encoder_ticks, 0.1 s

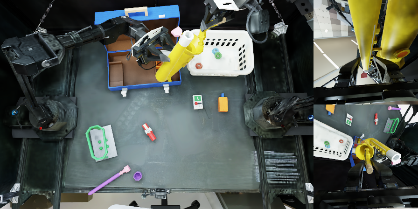R joints -47 -1 -21 26 100 -157, 202 -140 368, -17 41 -90, -44 78 44, 18. L joints 40 27 -1 -101 84 -81, 148 -44 300, -65 -75 14, 69 -66 -30, 39. Camera -136 -5 860, 22 2 -98, -1 -100 -2
1515,2038,1808,2342,3184,258,18,2501,2351,2041,895,3005,1126,39

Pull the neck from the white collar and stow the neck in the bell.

1498,2058,1796,2357,3187,273,0,2501,2360,2049,887,3002,1127,28
